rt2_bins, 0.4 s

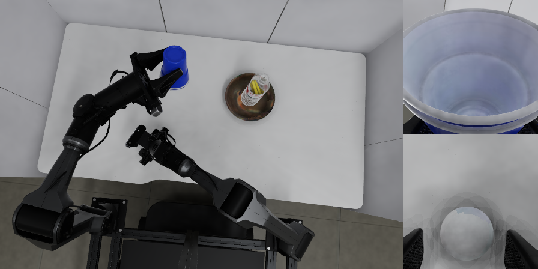R 259 200 29, 21 41 -89, 89 -45 1, 56. L 400 93 433, 55 -81 23, 84 51 -21, 55. Camera 155 -1 1017, 16 2 -99, 11 -99 0

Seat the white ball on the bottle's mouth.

0 129 129 126 128 128 128 148 128 128 128 128 128 128 117
